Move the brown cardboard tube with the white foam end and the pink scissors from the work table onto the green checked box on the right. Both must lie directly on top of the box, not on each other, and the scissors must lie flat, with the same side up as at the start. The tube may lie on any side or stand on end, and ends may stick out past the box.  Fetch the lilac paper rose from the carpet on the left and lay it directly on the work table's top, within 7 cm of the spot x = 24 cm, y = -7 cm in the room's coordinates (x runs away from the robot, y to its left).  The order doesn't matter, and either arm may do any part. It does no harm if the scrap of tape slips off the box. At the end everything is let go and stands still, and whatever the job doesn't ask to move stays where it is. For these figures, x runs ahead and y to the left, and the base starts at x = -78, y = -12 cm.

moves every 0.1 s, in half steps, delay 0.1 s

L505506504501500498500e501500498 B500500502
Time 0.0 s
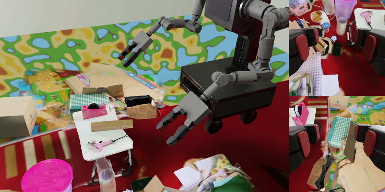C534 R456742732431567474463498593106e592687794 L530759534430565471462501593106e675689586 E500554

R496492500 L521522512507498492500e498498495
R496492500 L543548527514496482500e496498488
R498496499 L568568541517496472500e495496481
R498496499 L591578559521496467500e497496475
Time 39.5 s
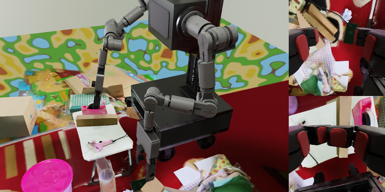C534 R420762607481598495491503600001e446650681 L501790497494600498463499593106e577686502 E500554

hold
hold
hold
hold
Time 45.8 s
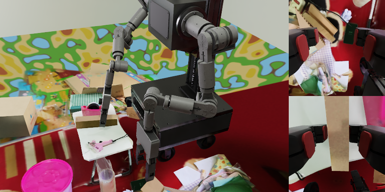C534 R427798610480598498492501600069e460660674 L501790497494600498463499593106e576686502 E500554

R500500500500500500489
R500500500500500500489
R499500502500500500489
R500500500500500500489
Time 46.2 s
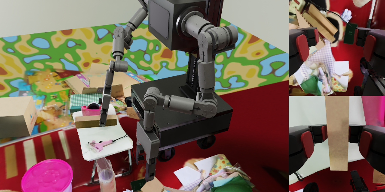C534 R427797610480598498492500600040e460660674 L501790497494600498463499593106e576686502 E500554

R500500500500500500489
R501500498500500500489
R500500500500500500492
R500500500500500500496
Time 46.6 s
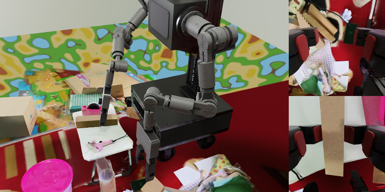C534 R427797610480598498492500600017e460660674 L501790497494600498463499593106e576686502 E500554

R500500500500500500494
R500500500500500500495
R500500500500500500495
hold
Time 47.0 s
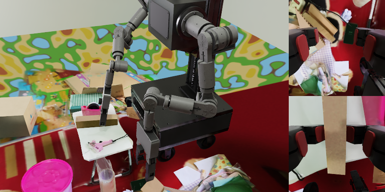C534 R427797610480598498492500600016e460660674 L501790497494600498463499593106e576686502 E500554

hold
hold
R500498500500500500505
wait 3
R500494500
R501488498
R501480498
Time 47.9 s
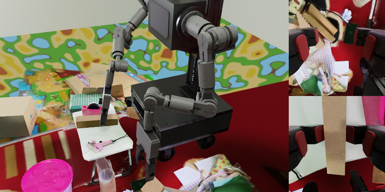C534 R427797610480598499492500600014e460660674 L501790497494600498463499593106e576686502 E500554

R499472497
R496482498
R498482499
R501476498
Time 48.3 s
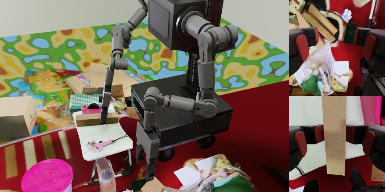C534 R428793610481598499492500600014e458659675 L501790497494600498463499593106e576686502 E500554

R498482499
R498494499
hold
hold
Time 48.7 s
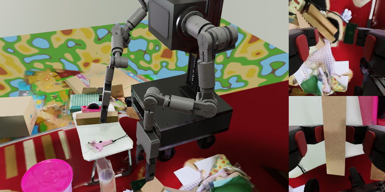C534 R428791610481598499492500600013e457658676 L501790497494600498463499593106e576686502 E500554

hold
R483468500499500497500e480486507
R451392493498494495500e442452526
R427326483493488495500e418424538
R437344485492490499500e434434536
R474426496e472468517
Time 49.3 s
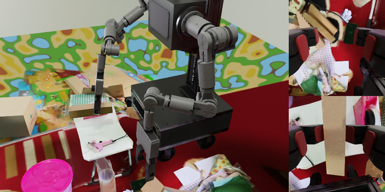C534 R417767607483598494487503599013e446649680 L501790497494600498463499593106e576686502 E500554

R494484500
hold
hold
hold
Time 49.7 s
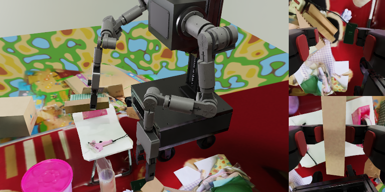C534 R415761607483598493486504599012e442645684 L501790497494600498463499593106e576686502 E500554

hold
R475504520503502499500e494498510
R407514575503508499500e476494544
R340520640504514502500e461490586
R301516686505520504500e458484608
R321506684502518505500e467482601
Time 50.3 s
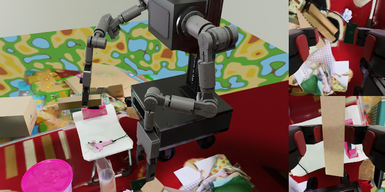C534 R400765621484599496489503599010e438645691 L502790497494600498463499593106e577686502 E500554

R384500630500512504500e480488574
R454498555e493496532
R493500506
hold
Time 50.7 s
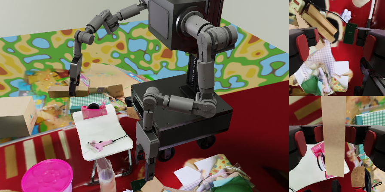C534 R373765652480598500501500600009e434642707 L500790497494600498464499593106e575686501 E500554

hold
hold
R501522513499502497500e503510508
R500584554496504494500e515534523
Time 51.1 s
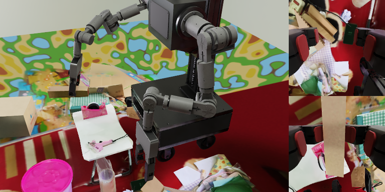C534 R373765650480598499500501600008e435643707 L500790497494600498464499593106e576686501 E500554

R497648611495506491500e529558542
R494682675498508495500e541572553
R487674711501508503500e546572558
R488638713508506507500e544558551
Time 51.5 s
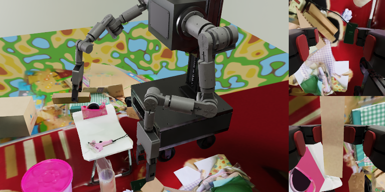C534 R371794673483598496503504600006e440653713 L502790497494600498463499593106e577686502 E500554

R494580651508504507500e531536530
R500530563e514514514
R499504508
hold
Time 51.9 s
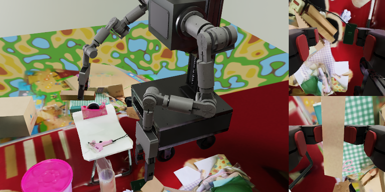C534 R372810704480598502507499600005e446661722 L500790497494600498464499593106e575686501 E500554

hold
hold
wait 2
R500510500
R499520502
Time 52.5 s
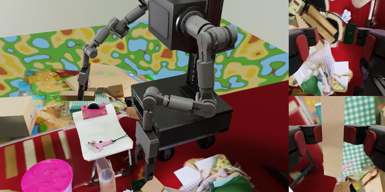C534 R372810703480598502506499600005e446661721 L500790497494600498464499593106e575686501 E500554

R501522496
R502520494
R502518494e507518455
R502516494e506514470
